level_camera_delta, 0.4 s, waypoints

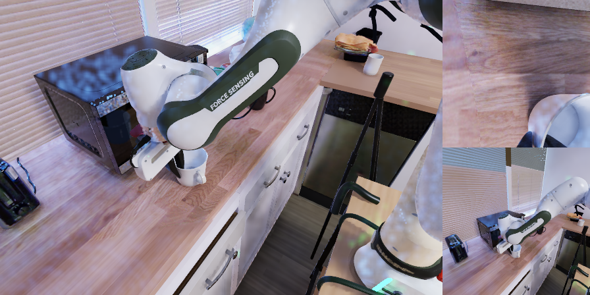R -118 509 485, 8 99 12, 55 -15 82, 6. Camera 569, 0 65 76, 100 0 0

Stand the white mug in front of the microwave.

R500500500500500500539
